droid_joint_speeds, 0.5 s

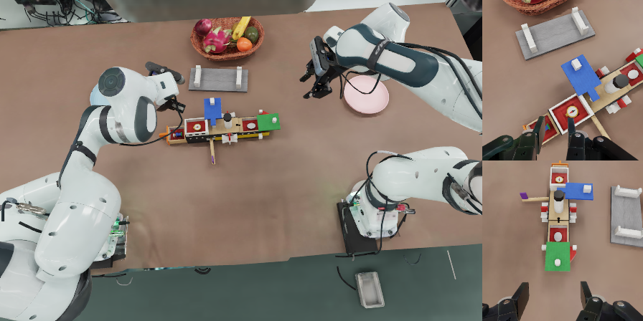R joints 9 -31 15 -153 44 127 -97, 345 -274 289, 1 48 -88, 100 4 4, 60. L joints 18 -58 -68 -149 -66 132 24, 324 172 266, 35 -21 -91, -48 -88 2, 26. Camera -203 -15 1121, 34 -2 -94, -8 -100 -1

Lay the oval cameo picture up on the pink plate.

[0.00, -0.06, -0.27, -0.07, 0.04, -0.12, -0.22, 0.29, 0.33, -0.12, -0.28, 0.41, 0.17, -0.29, -0.92, 0.70]
